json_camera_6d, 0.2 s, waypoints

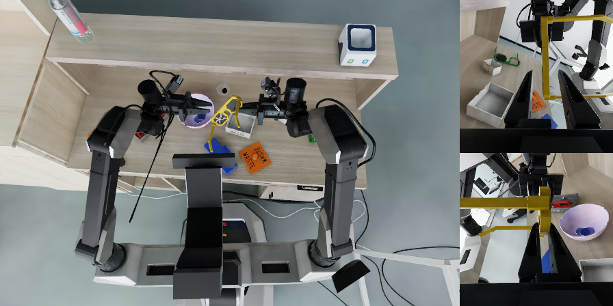R 30 -145 826, -99 -6 11, 13 -69 71, 10. L -77 -150 844, 99 8 -13, -14 70 -70, 30. Camera 1002, -1 -30 -95
{"right": {"position": [0.030, -0.145, 0.826], "rotation": [-0.035, -0.718, -0.696, 0.126, -0.694, 0.709], "gripper": 0.010}, "left": {"position": [-0.077, -0.150, 0.844], "rotation": [-0.034, -0.707, -0.706, -0.143, 0.703, -0.697], "gripper": 0.030}}

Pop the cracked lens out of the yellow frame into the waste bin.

{"right": {"position": [0.029, -0.145, 0.826], "rotation": [-0.036, -0.719, -0.695, 0.126, -0.693, 0.710], "gripper": 0.000}, "left": {"position": [-0.078, -0.150, 0.844], "rotation": [-0.035, -0.707, -0.706, -0.143, 0.703, -0.697], "gripper": 0.031}}
